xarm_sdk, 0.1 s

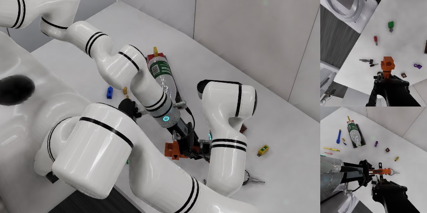R 328 -204 130, 21 17 -96, 63 -78 0, 8. L 330 -143 106, 32 -39 -87, 78 63 0, 19. Camera -194 -531 1012, 47 46 -75, 70 -71 0
right.set_servo_cartesian([328.1, -204.1, 129.9, -179.9, -15.6, 38.8])
right.set_gripper_position(115)
left.set_servo_cartesian([330.4, -143.1, 105.7, 179.7, 30.0, 128.9])
left.set_gripper_position(258)

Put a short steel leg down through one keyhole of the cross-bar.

right.set_servo_cartesian([328.4, -203.7, 124.1, -179.8, -15.6, 38.7])
right.set_gripper_position(0)
left.set_servo_cartesian([330.5, -143.0, 105.8, 179.7, 30.1, 128.8])
left.set_gripper_position(0)
